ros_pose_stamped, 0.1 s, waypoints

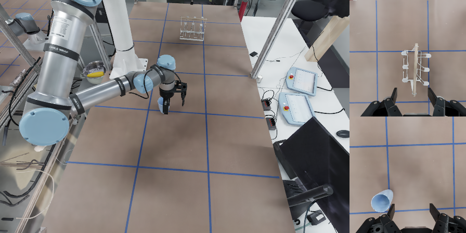R 342 -522 201, -2 -2 -100, -3 -100 2, 88. L 468 544 297, 0 0 -100, -2 -100 0, 78. Camera 412 -1135 1005, -2 57 -82, 100 6 1
right_pose: {position: {x: 0.3424, y: -0.5221, z: 0.2006}, orientation: {x: 1.000, y: -0.016, z: -0.007, w: 0.011}}
right_gripper: {position: 0.0876}
left_pose: {position: {x: 0.4678, y: 0.5441, z: 0.2966}, orientation: {x: 1.000, y: -0.008, z: 0.001, w: 0.000}}
left_gripper: {position: 0.0785}

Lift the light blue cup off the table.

right_pose: {position: {x: 0.3066, y: -0.4241, z: 0.1806}, orientation: {x: 1.000, y: -0.019, z: -0.010, w: 0.011}}
left_pose: {position: {x: 0.4654, y: 0.5302, z: 0.2986}, orientation: {x: 1.000, y: -0.009, z: 0.000, w: 0.002}}
left_gripper: {position: 0.0782}
